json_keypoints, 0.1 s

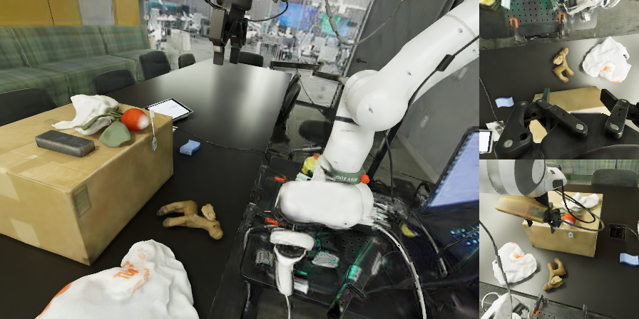R 350 102 521, -1 8 -100, 7 99 8, 88. Camera 162 653 629, 18 -83 -53, -95 -29 14
{"arm": {"points": [350.6, 92.1, 640.6, 345.8, 47.9, 516.8, 353.6, 155.3, 525.2]}}

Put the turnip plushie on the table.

{"arm": {"points": [398.1, 91.0, 629.8, 399.6, 44.4, 506.7, 394.8, 152.1, 513.3]}}
